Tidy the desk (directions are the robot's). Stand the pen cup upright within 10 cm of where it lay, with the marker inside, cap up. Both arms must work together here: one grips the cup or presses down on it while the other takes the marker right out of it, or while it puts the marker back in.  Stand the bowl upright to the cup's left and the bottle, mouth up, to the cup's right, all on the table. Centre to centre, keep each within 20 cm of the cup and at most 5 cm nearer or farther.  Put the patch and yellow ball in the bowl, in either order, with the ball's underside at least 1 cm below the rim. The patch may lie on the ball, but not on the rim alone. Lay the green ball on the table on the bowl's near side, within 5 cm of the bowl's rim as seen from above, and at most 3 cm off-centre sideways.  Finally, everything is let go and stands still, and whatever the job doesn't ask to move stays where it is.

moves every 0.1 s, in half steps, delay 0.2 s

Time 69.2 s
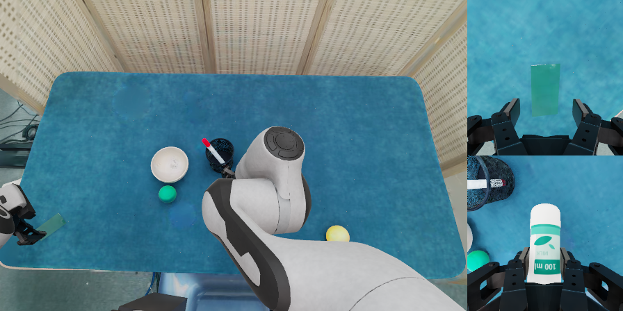C569 R503683293474596493578517440034e548556204 L354704271500600500565500424062e419558225

R529510587456516535490
R529512587456518535490
R529516587454516536490
R528520585454516536490
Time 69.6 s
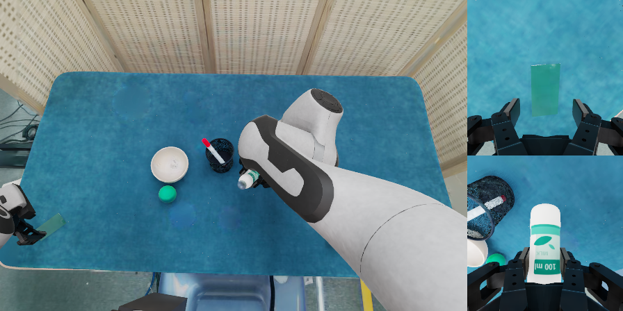C569 R511683304456587479568517429034e553562218 L354704271500600500565500424062e419558225

R528528585454516536490
R529532582454516536490
R525542575454516536490
R522548570453518535490
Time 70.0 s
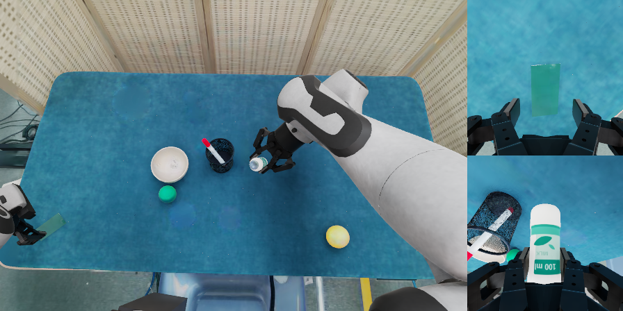C569 R517685314439572468558513419034e560574234 L354704271500600500565500424062e419558225

R512558555455516531490
R503560539461512525490
R495552525468508520490
R490542515474502512490
